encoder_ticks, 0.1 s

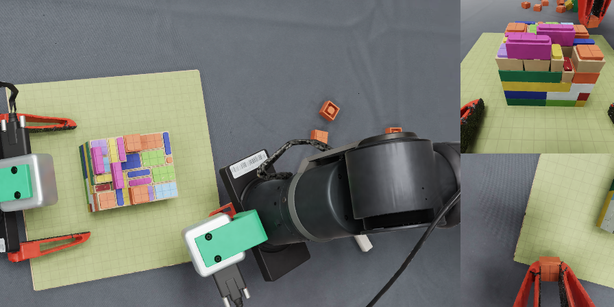R joints 16 150 -57 -22 -80 -18, 311 -90 40, -7 19 -98, 93 38 0, 14. L joints 4 139 -81 -53 17 100, 356 57 9, 10 -93 -34, -99 -11 0, 98. Camera 303 190 704, 10 -39 -91, -5 -92 39
2225,3752,1402,1793,1134,1838,14,2089,3632,1125,1448,2241,3186,98

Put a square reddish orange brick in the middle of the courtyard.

2297,3787,1383,1831,1139,1945,0,2096,3632,1122,1461,2237,3178,98
